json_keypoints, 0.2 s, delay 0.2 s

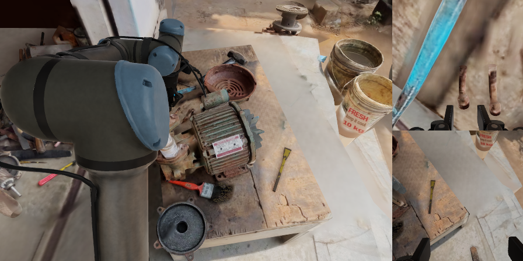R 376 -277 439, 49 1 -87, 1 -100 0, 87. L 640 345 34, -23 4 -97, -19 -98 1, 30. Camera 137 -13 781, 51 23 -83, 42 -91 0
{"right": {"points": [317.2, -278.2, 543.4, 375.8, -223.4, 439.3, 377.2, -330.8, 439.0]}, "left": {"points": [667.4, 340.4, 151.2, 635.0, 320.1, 34.7, 644.5, 369.3, 34.3]}}

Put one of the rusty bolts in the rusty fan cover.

{"left": {"points": [671.6, 341.0, 151.5, 640.5, 320.4, 34.7, 649.5, 370.1, 34.4]}}
